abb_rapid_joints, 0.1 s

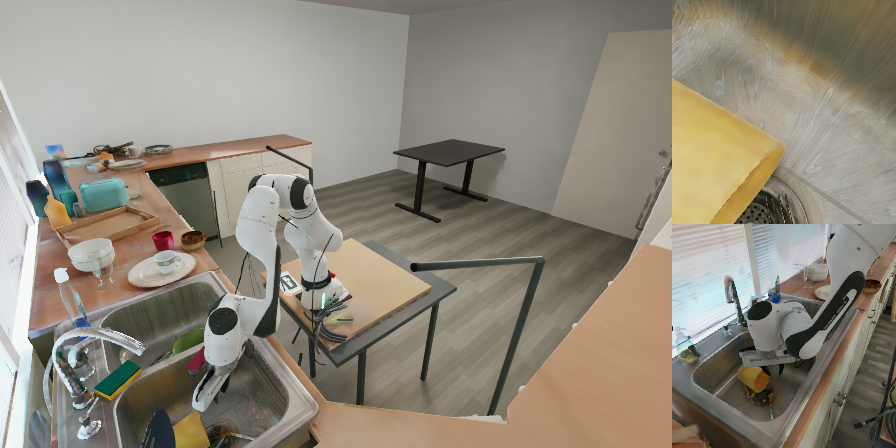R joints 27 23 4 -119 -24 137 148, 524 257 -65, 11 -23 -97, -81 -58 4, 35. Camera 645 979 814, -55 -71 -44, -79 62 0
MoveAbsJ [26.5,22.8,3.6,-118.6,-24.4,136.8,147.6], vmax, fine, tool0;
g_MoveTo 34.9;

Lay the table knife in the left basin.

MoveAbsJ [21.8,12.1,5.2,-125.4,-19.8,136.1,132.1], vmax, fine, tool0;
g_MoveTo 35.8;
